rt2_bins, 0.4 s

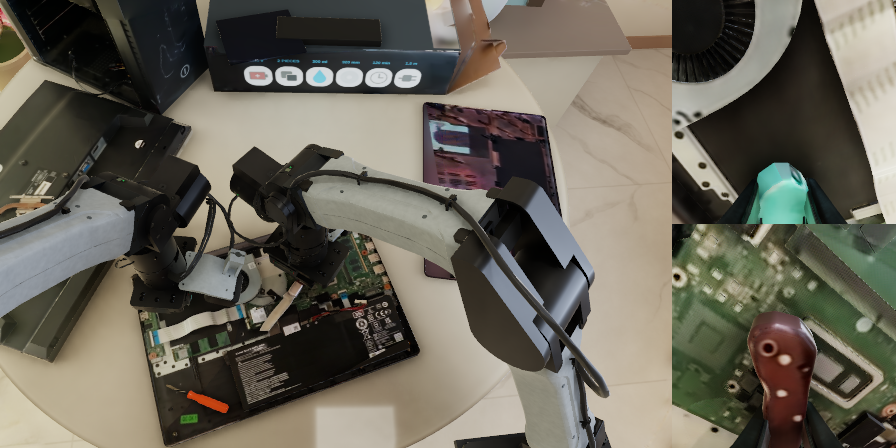R 284 -22 27, -2 0 -100, -61 -79 1, 16. L 270 164 23, -1 1 -100, -99 15 1, 22. Camera -1 0 713, 47 -10 -88, -10 -99 5

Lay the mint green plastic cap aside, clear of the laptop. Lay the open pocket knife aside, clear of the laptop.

0 153 115 173 131 127 99 255 107 150 173 129 128 148 255
